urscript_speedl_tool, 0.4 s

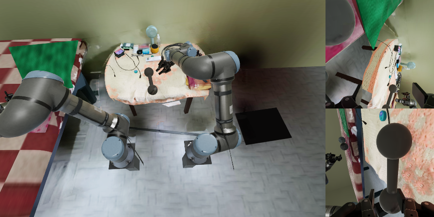R -40 877 823, -77 45 -45, 46 88 8, 44. L -780 791 537, 48 45 75, 15 -89 44, 88. Camera 1469, -1 88 48, 100 1 0

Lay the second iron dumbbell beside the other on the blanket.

speedl(in_tool([-0.002, -0.009, -0.010, 0.00, 0.00, 0.00]), a=5) # right
rq_move(126) # right
speedl(in_tool([-0.142, 0.063, 0.231, 0.05, -0.48, 0.24]), a=5) # left
rq_move(0) # left
